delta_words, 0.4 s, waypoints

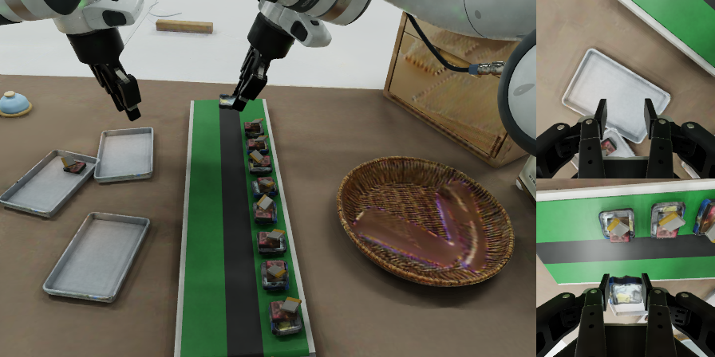R -41 406 694, -42 91 -2, 4 0 -100, 36. L -241 407 649, 14 98 12, 67 -1 -74, 41. Camera 516, 2 66 75, 100 -3 0

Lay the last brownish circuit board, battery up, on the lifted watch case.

R right 0 close 36 L left 100 down 43 near 48 ccw 31 open 1
